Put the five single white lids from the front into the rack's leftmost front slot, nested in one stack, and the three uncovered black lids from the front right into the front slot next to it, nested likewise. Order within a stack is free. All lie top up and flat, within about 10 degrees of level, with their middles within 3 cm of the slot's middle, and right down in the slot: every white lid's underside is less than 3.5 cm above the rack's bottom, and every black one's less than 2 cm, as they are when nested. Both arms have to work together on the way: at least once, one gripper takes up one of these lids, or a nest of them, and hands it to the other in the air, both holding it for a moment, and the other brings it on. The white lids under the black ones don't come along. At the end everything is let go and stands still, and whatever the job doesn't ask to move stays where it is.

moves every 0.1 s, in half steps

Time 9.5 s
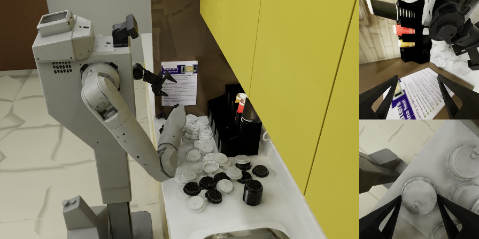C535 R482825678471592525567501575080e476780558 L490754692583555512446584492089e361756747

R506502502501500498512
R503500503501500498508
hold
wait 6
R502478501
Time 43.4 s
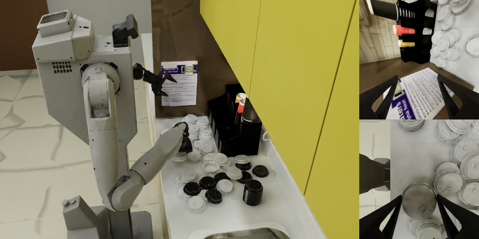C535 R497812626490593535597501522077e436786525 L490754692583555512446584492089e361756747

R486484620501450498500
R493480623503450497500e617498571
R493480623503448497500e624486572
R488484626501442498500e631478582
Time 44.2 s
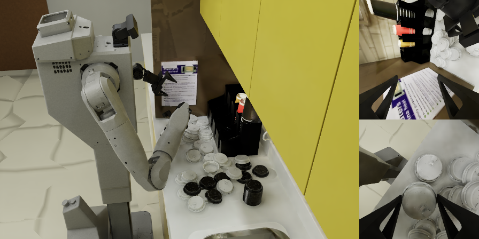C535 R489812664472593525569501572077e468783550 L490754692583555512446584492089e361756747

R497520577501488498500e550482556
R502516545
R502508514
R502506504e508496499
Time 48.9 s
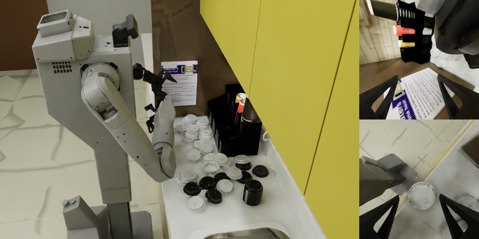C535 R466809677472593525566500575089e476780557 L490754692583555511446584492089e359760741

R543466450501496498500
R564490411498494499500
R577502388497492497500e534450391 Le486532450
R585502378497492497500e536438382 L483528492501500506500e461528430
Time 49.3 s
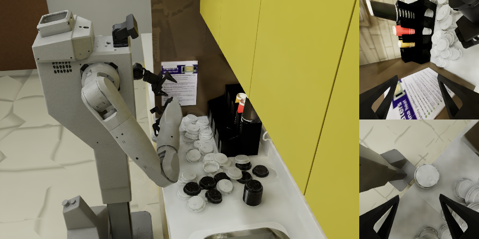C535 R476806662470593523562501578089e480774543 L490754692583554512446584493089e356763736

R593498377498492496500 L467554484496498512500
R595496376498492496500 L443596469497500523500
R587498375497494497500e510434392 L431616468499500527500e415470447
R582500376498494499500e507430398 L424632464496500530500e411466439
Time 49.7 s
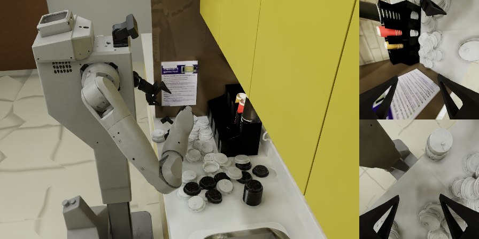C535 R491806639469593521557501582089e482763523 L479771686575565511436576491089e344760728

R586496380500492497500 L421632465495500529500
R591494378498492496500 L422630463497502529500
R586496380497494497500 L422628466499502530500
R581498380497494500500 L433616469497500526500
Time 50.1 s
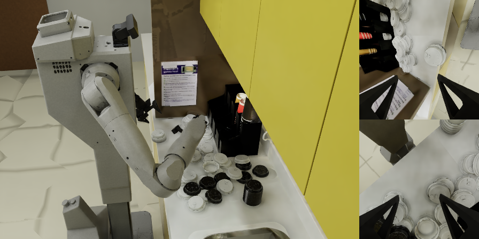C535 R507805617469593519552499586089e481751507 L464796679561578509422562489089e333754721

R581496380498492499500e491436434 L442602474497500523500
R582496382497492497500e494436441 L469586481497500516500
R588492381498494496500 L494578488500502510500
R581492393500496497500 L515556497e519528489
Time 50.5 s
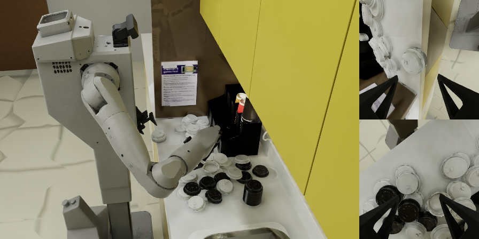C535 R522805595469594517546500589089e479741497 L458813677553584509417554488089e331755717

R568494403498496499500 L522538498
R549510426497496500500 L515518497
R537522448 L508506496
R519528477 L502502494
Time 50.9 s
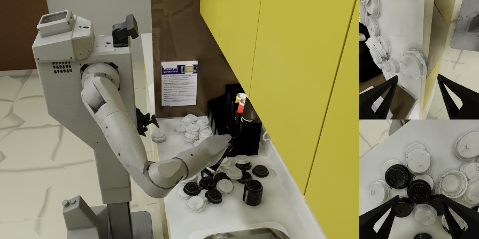C535 R532808581469594515545501589089e478737493 L461816677554584509417554488089e334758717

R505530494e504496501 L499502494
R500518503e507494501 L499502494
R500504503 L499502494
R512488504 L500502497
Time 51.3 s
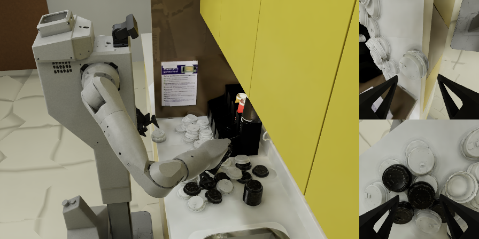C535 R530812580468594514545502589089e478737493 L461816676554584508417554489089e334758717

R510490503
R504496501
hold
hold
L518512497
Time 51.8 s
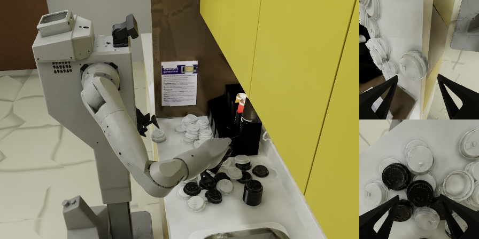C535 R531811580468594515544501590089e478737493 L461817676553584508417554489089e334758716

L534520496
L538516497
L533512501
L523516500
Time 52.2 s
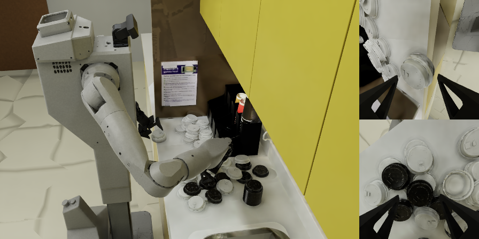C535 R531811580468594515544501590089e478737493 L467820676553584508417554489089e338763715

L514514498
L514508501
L516504500
L514502498
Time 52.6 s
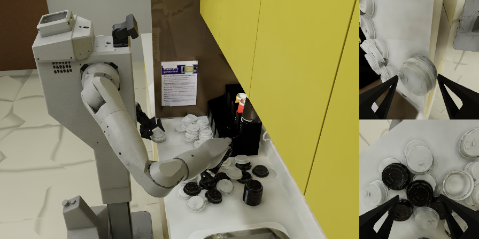C535 R531811580468594515544501590089e478737493 L469822677553584509417554489089e340765714

L511506499
L510510498
L511512499
L510510500
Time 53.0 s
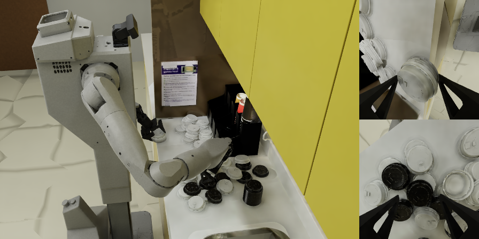C535 R531811580468594515544501590089e478737493 L470825677553584508416554489089e341767713

L507504498500500497495
L504500498500500497495
L501500498498500499492
L501498498500500500492
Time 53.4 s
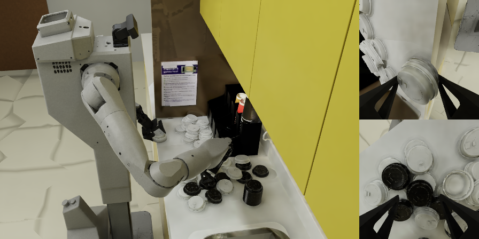C535 R531811580468594515544501590089e478737493 L471825677554584508417555489082e342767713

L501500498500500500492
L501498498500500500492
L500500500500500500495
L500500500500500500495
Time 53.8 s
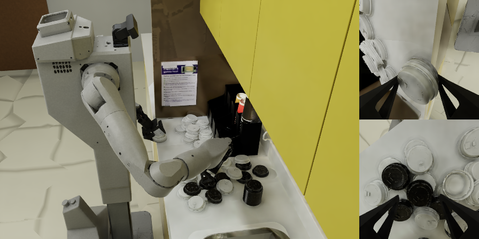C535 R531811580468594515544501590089e478737493 L471825677554584508417555489081e342767713

L500500500500500500506
hold
hold
hold
L501470498
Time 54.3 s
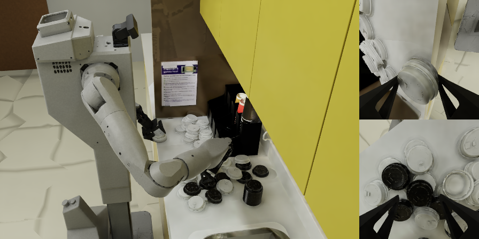C535 R531811580468594515544501590089e478737493 L471825676554584508417554489081e342767714

L503440500
L517412501
L533400506
L545398511
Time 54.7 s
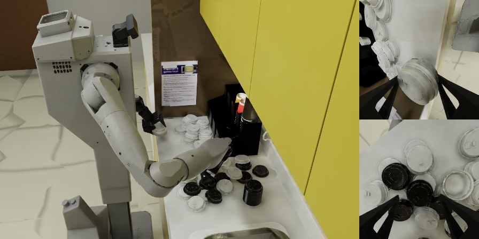C535 R531811580468594515544501590089e478737493 L473810676552585507415552489081e345769716

L552396511499500494500
L536434506e536528490
L522470505502498494500e511516483
hold
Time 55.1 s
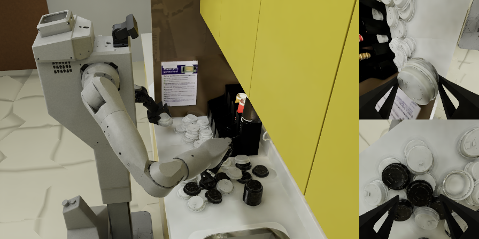C535 R531811580468594515544501590089e478737493 L479798678555583509418555489081e352773716

L494506495
hold
L503500503e500500500
L511500509e505506497
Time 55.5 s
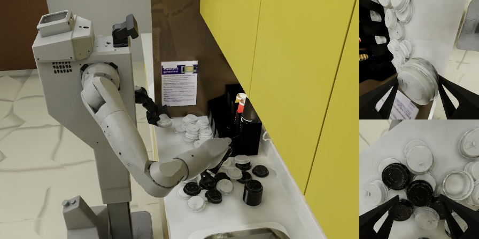C535 R531811580468594515544501590089e478737493 L479799677554584508417555489081e352773715

L526500516501500498500e513512490
L540498524504500495500e523522485
L551498529505500494500e532528477
L559498535505498497500e541534471
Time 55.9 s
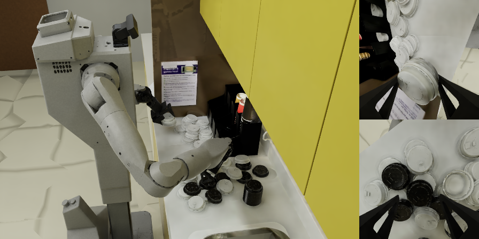C535 R531811580468594515544501590089e478737493 L486800682555583510418556490081e356777712

L567496541505498497500e552540467
L576490546505498494500e558542462
L581486550505496494500e564542462
L580486551505496497500e572542458
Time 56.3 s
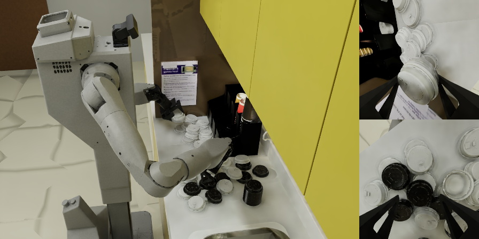C535 R531811580468594515544501590089e478737493 L499799691556582514419557492081e367785706

L583484554504496495500e578540455
L583482556504496495500e580538454
L577482554e583534454
L575480553e588530455
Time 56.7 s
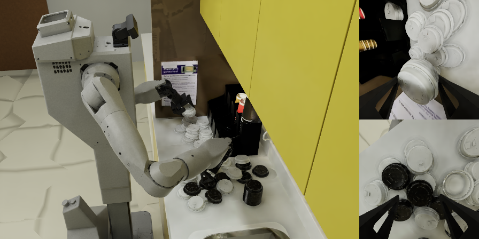C535 R531811580468594515544501590089e478737493 L512797701557581517419558492081e380791699

L572478550e589526453
L569482545e588520455
L563482540497498500500e586516456
L558482536e584510460
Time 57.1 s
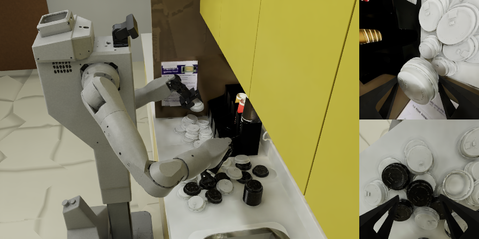C535 R531811580468594515544501590089e478737493 L526794712556581517419558491080e398795689

L553482533496498499500e580506461
L548484526e571504462
L539488521494500501500e563500466
L534488515e555498473
